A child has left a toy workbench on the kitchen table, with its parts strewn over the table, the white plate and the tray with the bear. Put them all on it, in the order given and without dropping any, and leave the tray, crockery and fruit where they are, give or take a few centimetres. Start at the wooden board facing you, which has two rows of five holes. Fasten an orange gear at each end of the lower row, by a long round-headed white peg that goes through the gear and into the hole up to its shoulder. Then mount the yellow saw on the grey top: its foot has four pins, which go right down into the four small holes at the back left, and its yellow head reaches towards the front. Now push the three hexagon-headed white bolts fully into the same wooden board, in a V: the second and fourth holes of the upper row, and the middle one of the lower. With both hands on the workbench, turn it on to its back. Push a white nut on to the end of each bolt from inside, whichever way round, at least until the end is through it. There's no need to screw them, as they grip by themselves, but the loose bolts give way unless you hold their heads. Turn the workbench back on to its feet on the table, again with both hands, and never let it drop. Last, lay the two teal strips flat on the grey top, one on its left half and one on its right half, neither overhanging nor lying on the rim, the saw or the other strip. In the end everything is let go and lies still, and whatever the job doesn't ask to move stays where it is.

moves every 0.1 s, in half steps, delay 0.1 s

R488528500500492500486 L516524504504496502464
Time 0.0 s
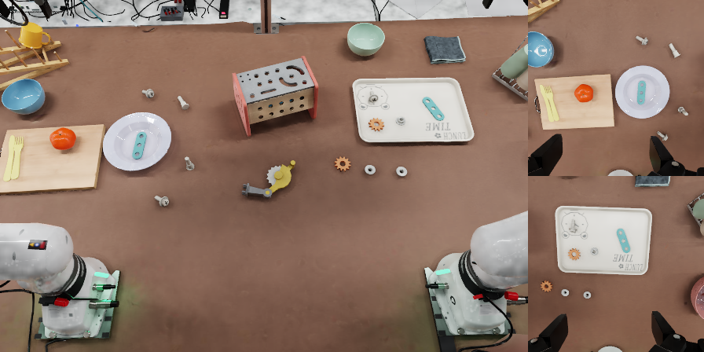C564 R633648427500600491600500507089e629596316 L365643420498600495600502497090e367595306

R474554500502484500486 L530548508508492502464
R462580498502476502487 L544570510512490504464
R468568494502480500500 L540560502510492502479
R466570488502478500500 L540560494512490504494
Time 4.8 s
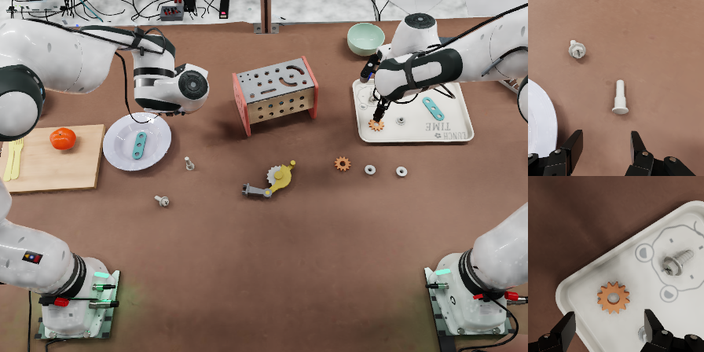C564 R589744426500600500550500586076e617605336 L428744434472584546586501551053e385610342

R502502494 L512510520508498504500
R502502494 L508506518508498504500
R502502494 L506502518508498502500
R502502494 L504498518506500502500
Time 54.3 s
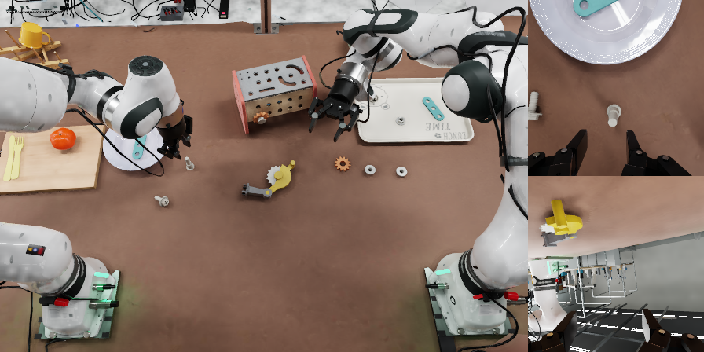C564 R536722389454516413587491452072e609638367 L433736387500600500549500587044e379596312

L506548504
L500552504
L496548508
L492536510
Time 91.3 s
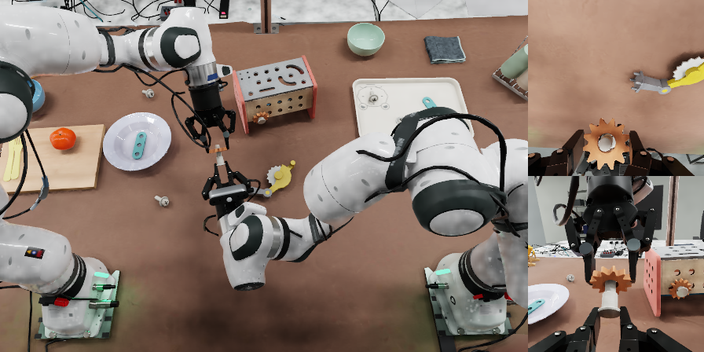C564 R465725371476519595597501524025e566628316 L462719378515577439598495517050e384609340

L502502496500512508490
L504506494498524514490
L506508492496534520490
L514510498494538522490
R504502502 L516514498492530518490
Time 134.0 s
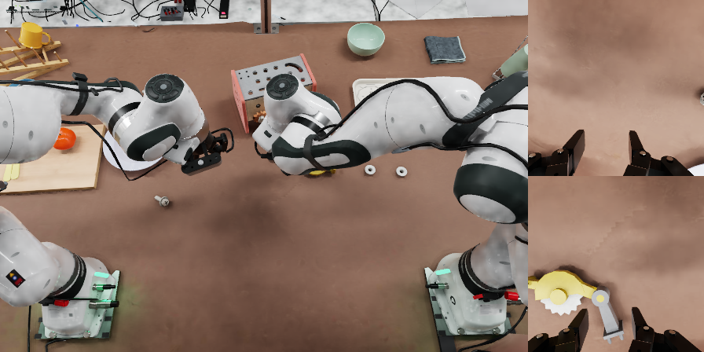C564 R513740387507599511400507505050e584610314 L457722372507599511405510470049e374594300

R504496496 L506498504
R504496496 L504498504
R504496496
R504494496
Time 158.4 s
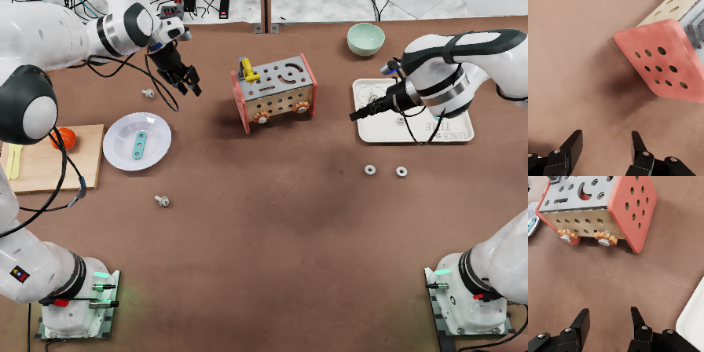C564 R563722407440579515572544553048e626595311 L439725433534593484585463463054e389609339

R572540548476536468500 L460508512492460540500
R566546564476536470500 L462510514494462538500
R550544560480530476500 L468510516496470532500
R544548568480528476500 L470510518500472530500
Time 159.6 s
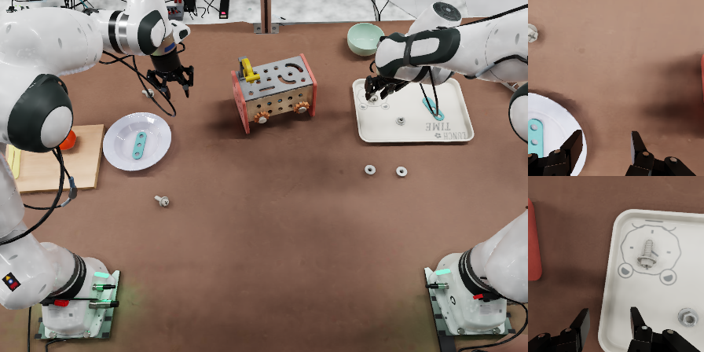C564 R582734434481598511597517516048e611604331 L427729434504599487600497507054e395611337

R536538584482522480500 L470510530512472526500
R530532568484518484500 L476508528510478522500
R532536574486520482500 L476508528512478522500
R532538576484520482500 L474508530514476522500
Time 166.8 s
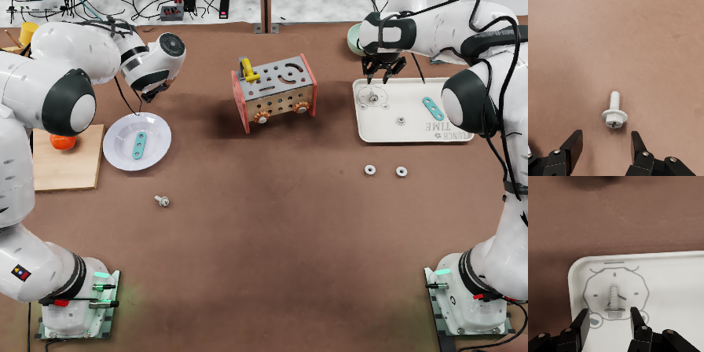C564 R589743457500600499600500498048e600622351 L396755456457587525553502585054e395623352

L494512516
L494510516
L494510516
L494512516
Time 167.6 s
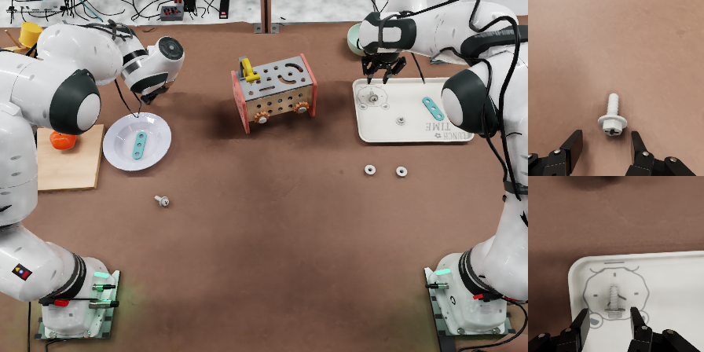C564 R589743457500600499600500498048e600622351 L394759457457587525553502585054e396626354

L500498512
L500496512
L500496510
L498498508
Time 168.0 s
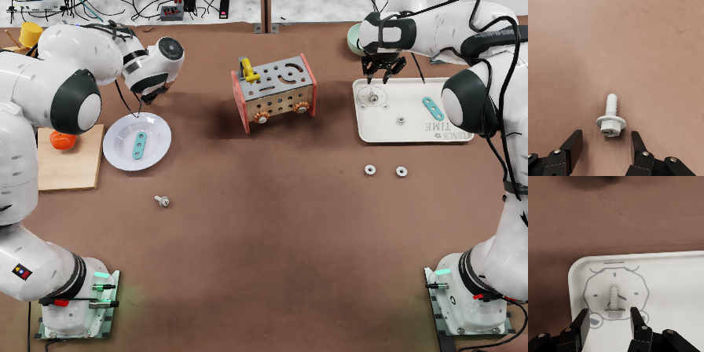C564 R589743457500600499600500498048e600622351 L394759458458587525553502585054e396626355

L498500506
hold
hold
hold
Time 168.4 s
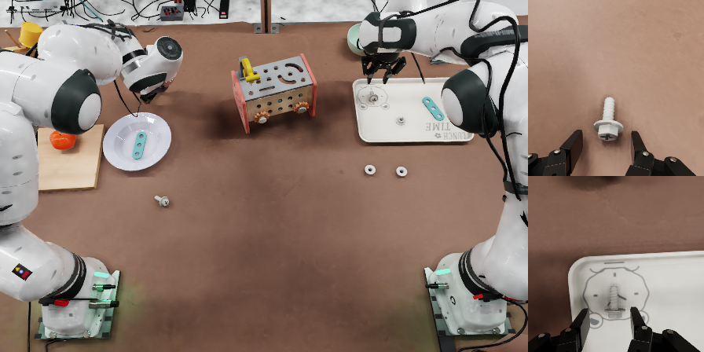C564 R589743457500600499600500498048e600622351 L393759459458587526553500585054e396626355

hold
hold
hold
hold
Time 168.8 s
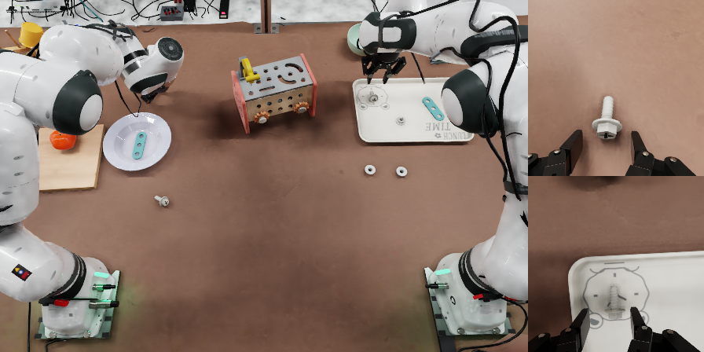C564 R589743457500600499600500498048e600622351 L394759459458587526554500584054e396626355

hold
L500500498498500500460
L500500498498500500460
L500500498498500500460
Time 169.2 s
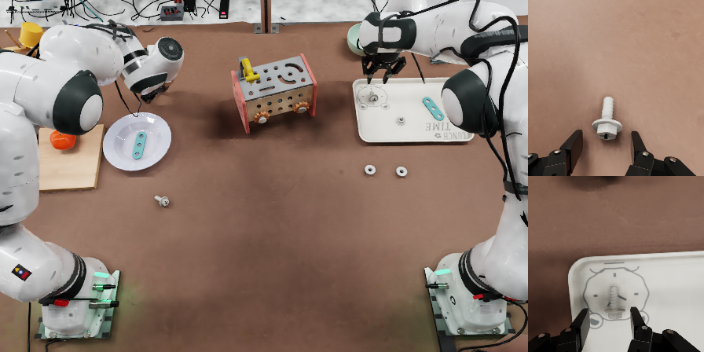C564 R589743457500600499600500498048e600622351 L394759459458587526554500584046e396626355

L500500498498500500461
L500500498498500500476
L500500498498500500479
L500500498498500500479
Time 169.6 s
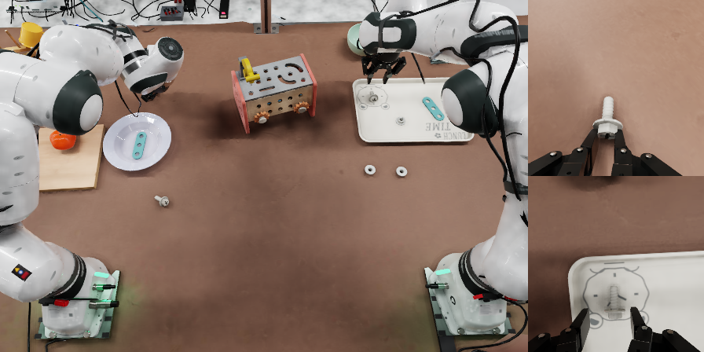C564 R589743457500600499600500498048e600622351 L394759459458587526554500584021e396626355

L500500498498500500479
hold
hold
hold
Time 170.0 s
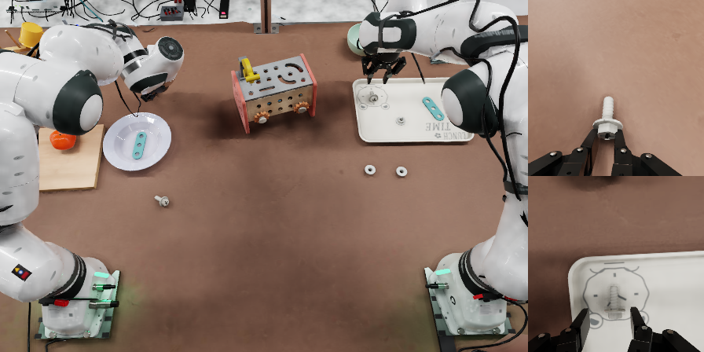C564 R589743457500600499600500498048e600622351 L393759459457587526554501584021e396626355

hold
R500502500502498500500 L504472496
L506442492
R498502500 L508422488
L524426462500502498490
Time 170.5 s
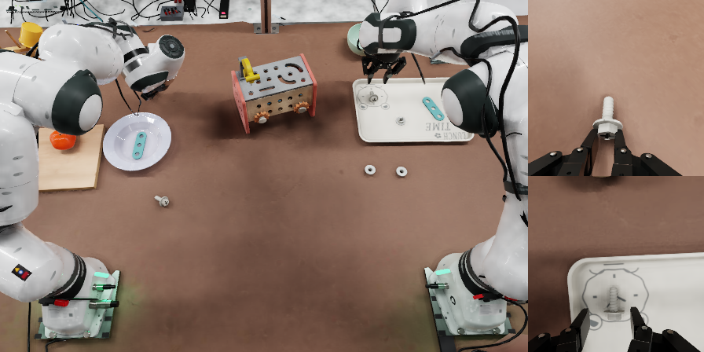C564 R590744457500600500600500498048e600622351 L394757460457586526554502584021e396625354

L538442434502504498490
L544462414500506498490
L549478398502508500490
L547484392504508500490
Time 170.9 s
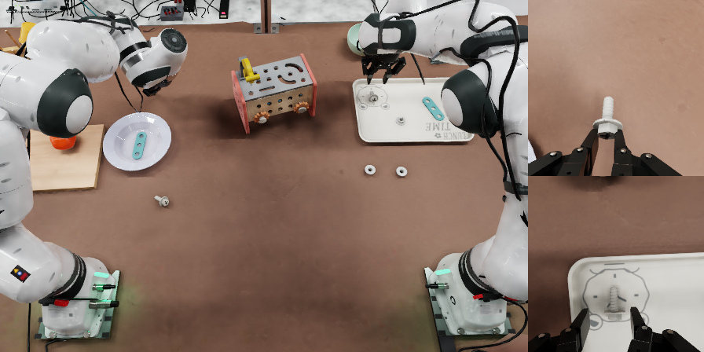C564 R589744457500600500600500499048e600622351 L400749455458587527557501582021e396620349

L547484392506508502490
L528486416506504500490
L532484420506506500490
L534484422506508500490
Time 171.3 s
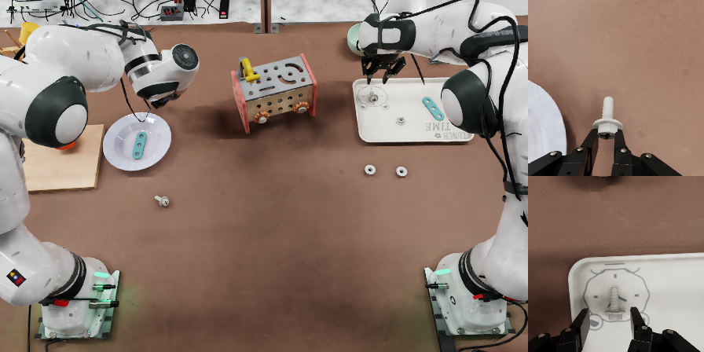C564 R589744457500600500600500499048e600622351 L408749445458586529560502580021e397616343

L542484414508510500490
L532484428508506498490
L540484428508508498490
L546482428508510498490
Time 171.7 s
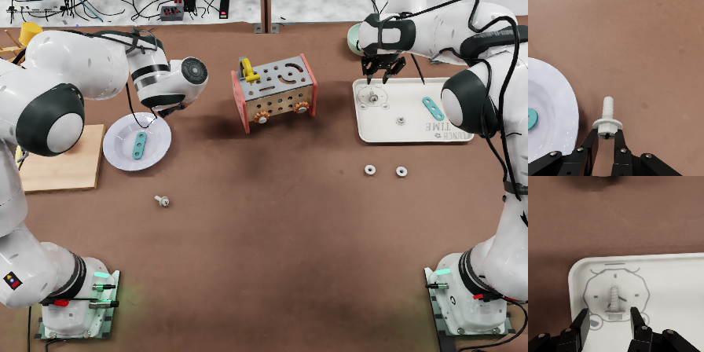C564 R589744457500600500600500499048e600622351 L415749436459585532563501578021e399613339

L554482424508514500490
L540484436506510500490
L544484434508510500490
L548484436508512500490
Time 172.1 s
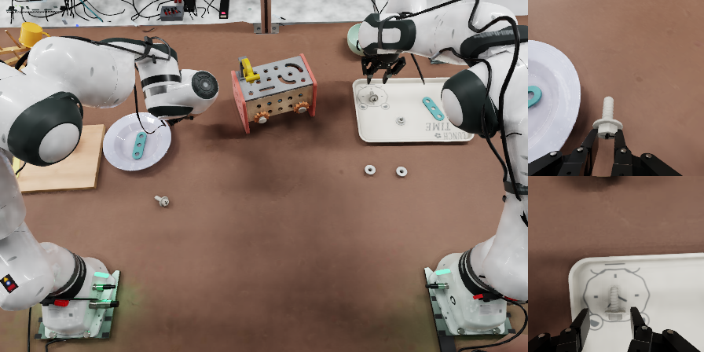C564 R589744457500600500600500499048e600622351 L425748428461584537568500573021e400611334

L556484430510514500490
L540484440508510500490
L544482440508512500490
L548482442508514500490
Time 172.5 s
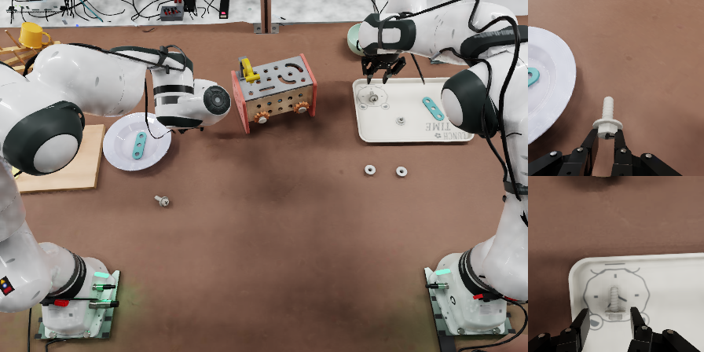C564 R589744457500600500600500499048e600622351 L434748422463583541573499568021e402611331

L556482438510516500490
L540482448508510500490
L544482446508512502490
L550482448510514502490
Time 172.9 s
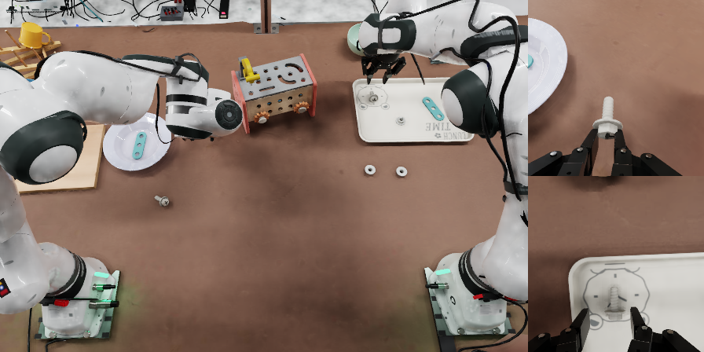C564 R589744457500600500600500499048e600622351 L444747415465582546578498563021e404610328

L562482446510516500490
L546482458510512500490
L552482462510514500490
L560480466512516500490
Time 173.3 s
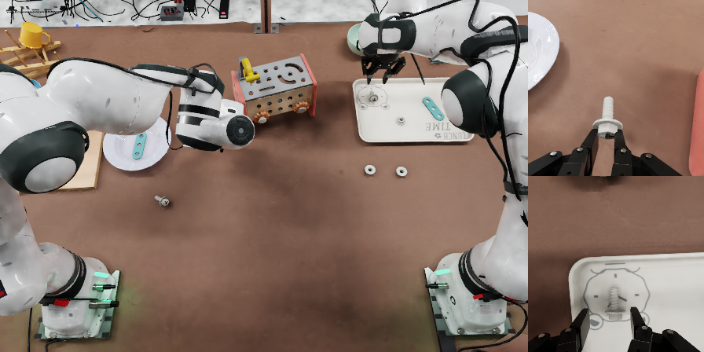C564 R589744457500600500600500499048e600622351 L453747408468581550582498557021e406610325

L572480464512518500490
L556484472512514500490
L562488472512514500490
L568492476512516500490
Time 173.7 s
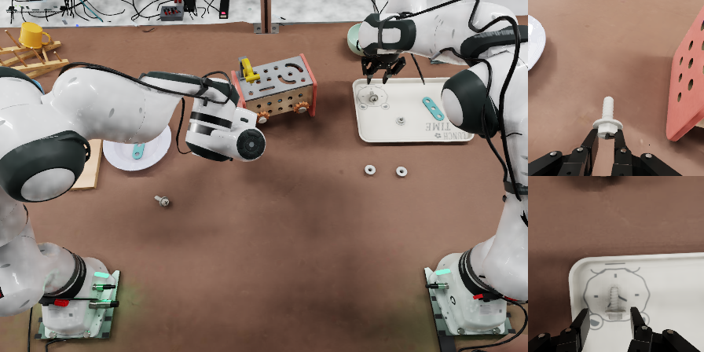C564 R589744457500600500600500499048e600622351 L462745404471579554587497550021e408610323

L580494474512520502490
L562498482512514502490
L568500482512516502490
L576500484512518502490
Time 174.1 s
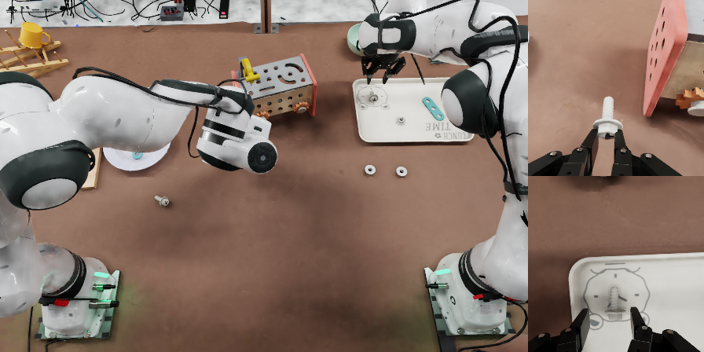C564 R589744457500600500600500499048e600622351 L473743399476577559591497541021e411611321

L588498484512522500490
L568498490510516500490
L572498492512518502490
L578498496512520502490
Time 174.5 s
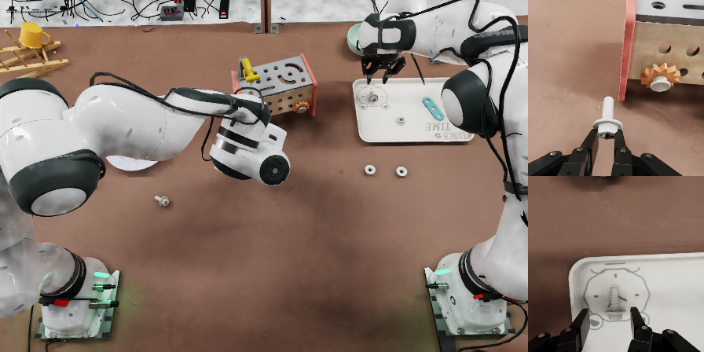C564 R589744457500600500600500499048e600622351 L484743396481575563594496533020e415614319

L592496498512526504490
L572498498510520504490
L574498510512522504490
L578498524512524504490
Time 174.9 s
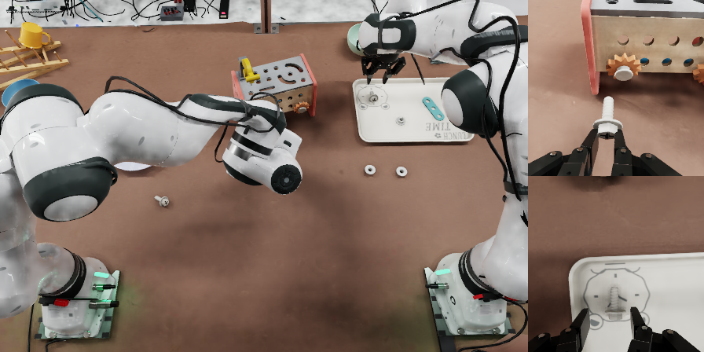C564 R589744457500600500600500499048e600622351 L495742396486573568597496524020e419617319

L584496530512526504490
L576498548510524504490
L564502558510522502490
L552504564508520500490
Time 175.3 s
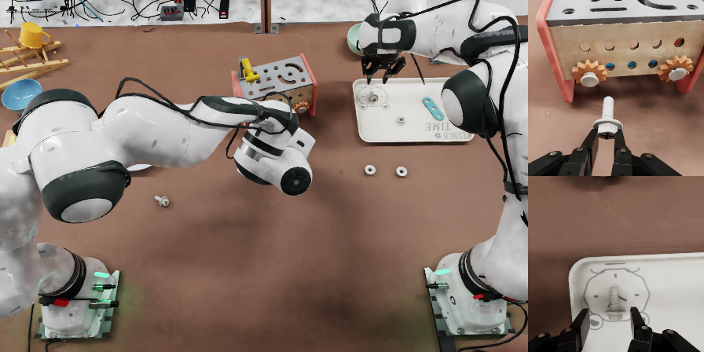C564 R589744457500600500600500499048e600622351 L504741399491570571599497515020e422620320

L540506564506518500490
L530506550504514500490
L522504542504512500490
L516504532504510498490
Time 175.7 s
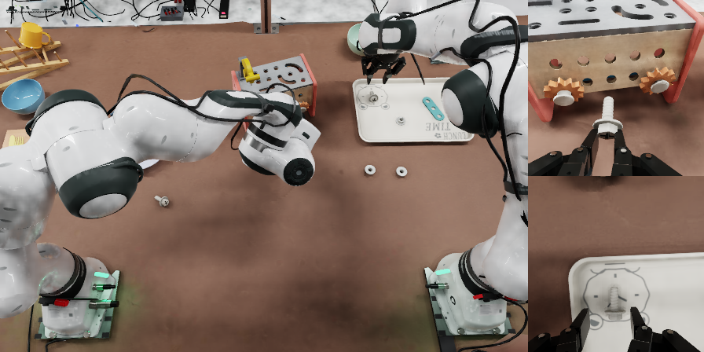C564 R589744457500600500600500499048e600622351 L509741408495568573600498509020e425625323

L512504528504510498490
L510506526504508498490
L510506524502508500490
L510506524502508500490
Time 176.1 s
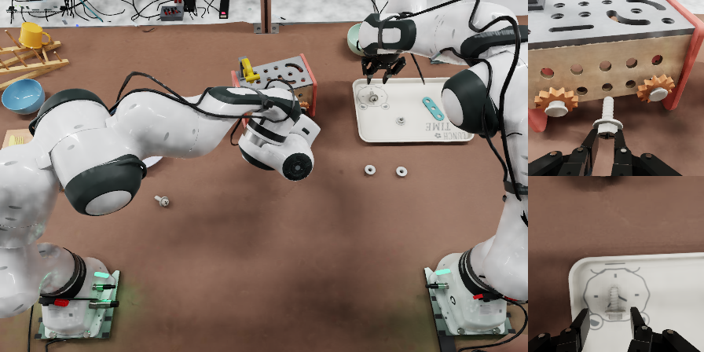C564 R589744457500600500600500499048e600622351 L509741412496567574600498507020e425626325

L510504524502508498490
L510504520502508498490
L508504514502508498490
L510504508502508498490
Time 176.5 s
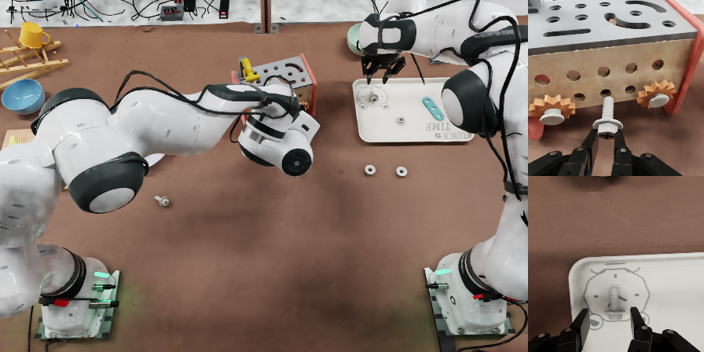C564 R589744457500600500600500499048e600622351 L509741415496567574600498507020e426627326

L510502504502506498490
L510502504504506498490
L510502504504506498490
L508502502
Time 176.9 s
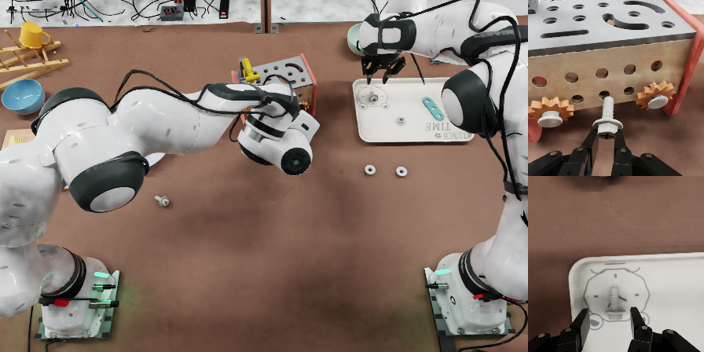C564 R589744457500600500600500499048e600622351 L510741415497567574600498505020e426627326

L504502500
hold
hold
hold
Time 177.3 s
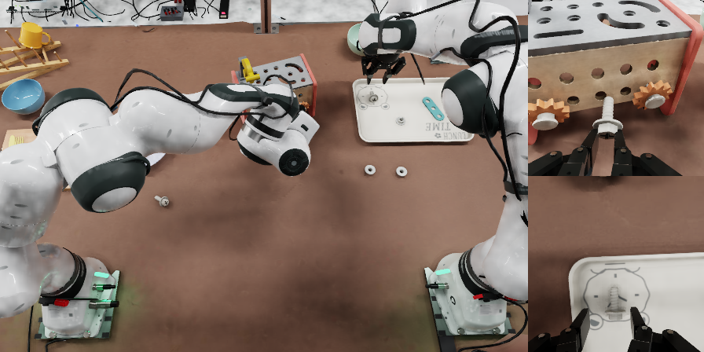C564 R589744457500600500600500499048e600622351 L510742416499566575600498503020e426628326

hold
hold
hold
hold
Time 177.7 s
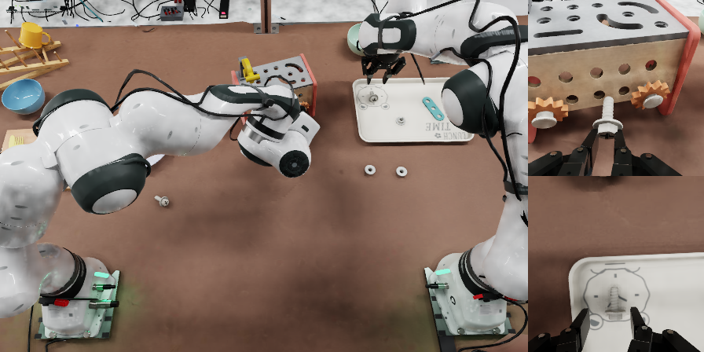C564 R589744457500600500600500499048e600622351 L511742416499566575600497504020e426628326

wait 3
L496500504
L496500508498502500490
L496500512
L496500514496504498490
L494502510
L492504506
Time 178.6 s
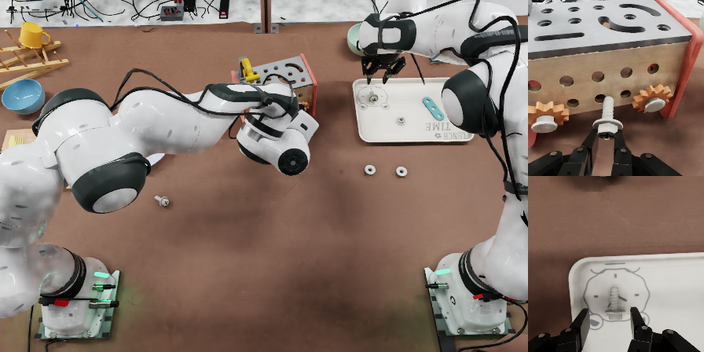C564 R589744457500600500600500499048e600622351 L510741417499566575600497504020e426628326

L490504502
L488506498
L486506496
L484506496
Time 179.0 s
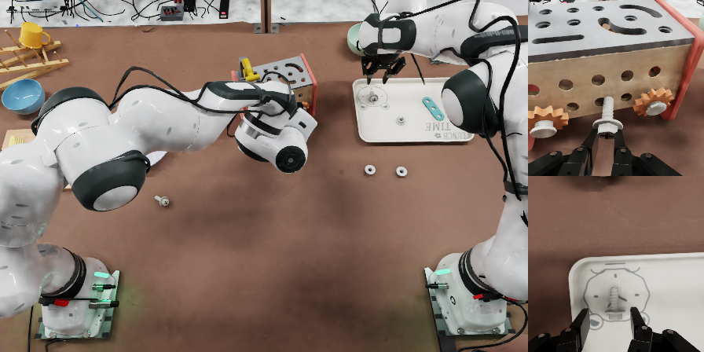C564 R589744457500600500600500499048e600622351 L510742418500566575600496503020e426628327

L484506496
L482506496
L482506494
L482504494
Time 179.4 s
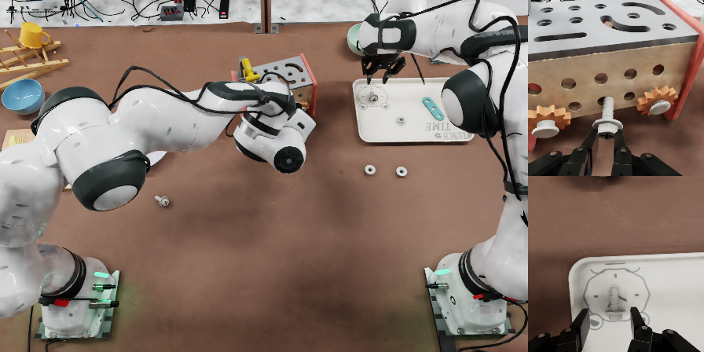C564 R589744457500600500600500499048e600622351 L509743418500566575600497502020e426628327

L484502496494498500490
L488498496490496500490
L488496498488494500490
L490496500484492500490
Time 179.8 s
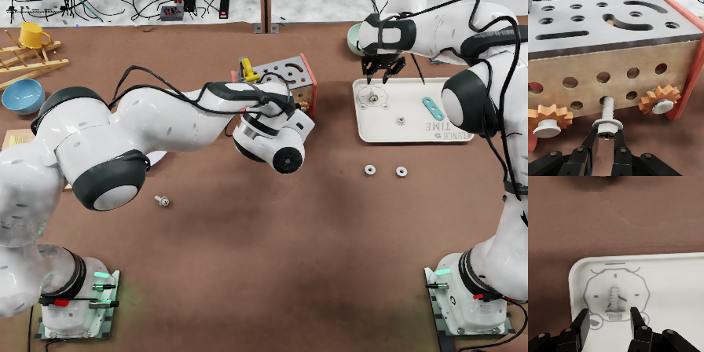C564 R589744457500600500600500499048e600622351 L508743418500566575600496503020e425628327

L492494502482490502490
L494494502480490502490
L494494502484492502490
L492496502488496504490
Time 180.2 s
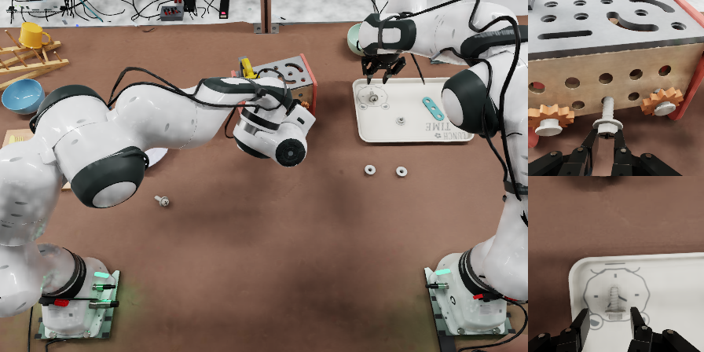C564 R589744457500600500600500499048e600622351 L508743419498570571600496507020e425627328

L492498500492496504490
L494498496492498504490
L496498492492498504490
L498498492494498502490
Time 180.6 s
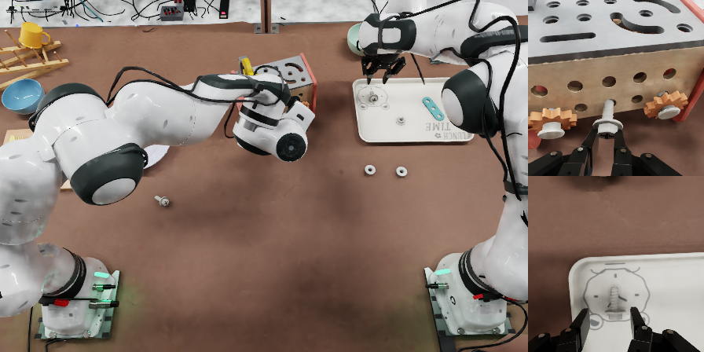C564 R589744457500600500600500499048e600622351 L507742420497571570600496508020e424627329

L498498494
L498498496
L496500496
hold
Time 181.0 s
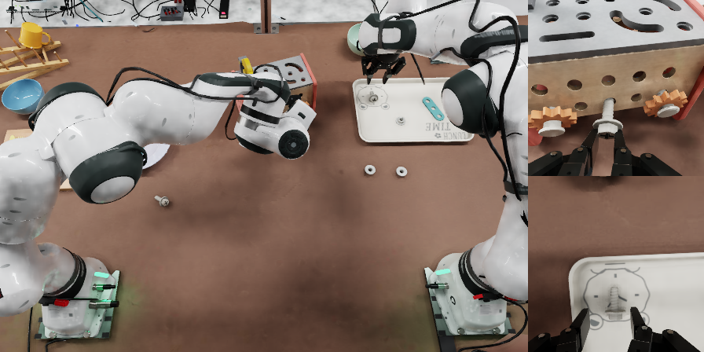C564 R589744457500600500600500499048e600622351 L508742419496573568600497509020e424627329

hold
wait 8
L500498502496496500490
L504496504494492500490
L506496508490486500490
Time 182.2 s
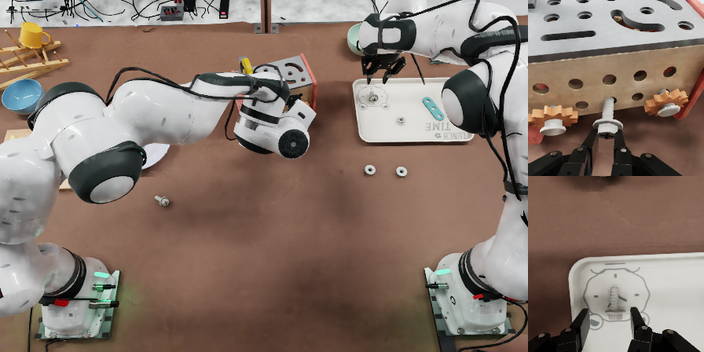C564 R589744457500600500600500499048e600622351 L507742419496573568600497509020e424627329

L508496514490484502490
L512496522490480502490
L516500528490478502490
L518504536492480502490
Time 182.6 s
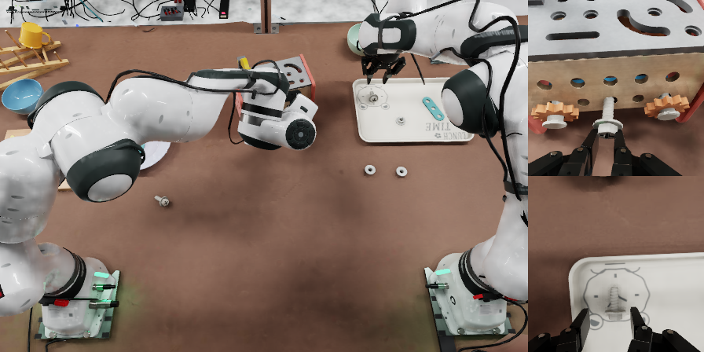C564 R589744457500600500600500499048e600622351 L506740418490577562598499518020e423627330

L520512542494484500490
L520516546498490500490
L516518550
L514518548
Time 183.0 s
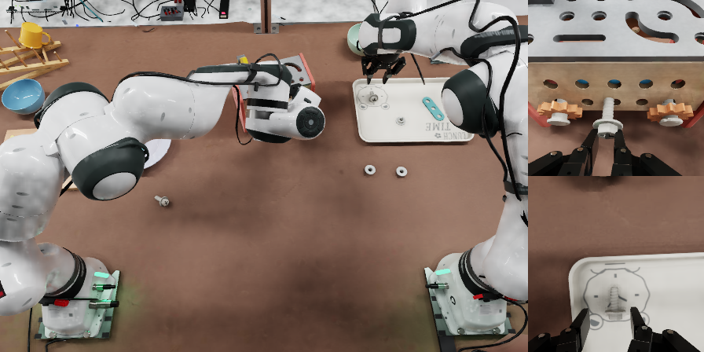C564 R589744457500600500600500499048e600622351 L506740419484580558597500526020e424629332

L512518546
L510516546
L510516544
L512514540
